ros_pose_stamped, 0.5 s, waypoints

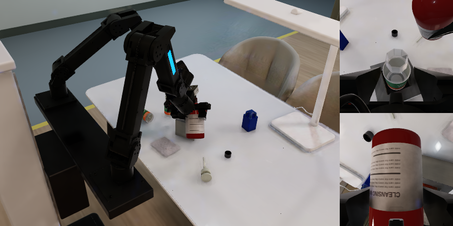R 387 -103 151, 58 1 -81, -47 82 -33, 63. L 434 -8 109, 9 -78 -62, -99 -11 0, 58. Camera -269 -857 871, 47 67 -57, 82 -58 0
right_pose: {position: {x: 0.3871, y: -0.1033, z: 0.1509}, orientation: {x: -0.287, y: 0.908, z: -0.087, w: 0.293}}
right_gripper: {position: 0.0630}
left_pose: {position: {x: 0.4339, y: -0.0077, z: 0.1086}, orientation: {x: 0.672, y: -0.598, z: 0.325, w: 0.291}}
left_gripper: {position: 0.0579}

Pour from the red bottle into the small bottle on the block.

right_pose: {position: {x: 0.4087, y: -0.0830, z: 0.1554}, orientation: {x: -0.413, y: 0.883, z: -0.150, w: 0.164}}
right_gripper: {position: 0.0499}
left_pose: {position: {x: 0.4340, y: -0.0079, z: 0.1084}, orientation: {x: 0.672, y: -0.598, z: 0.325, w: 0.291}}
left_gripper: {position: 0.0584}
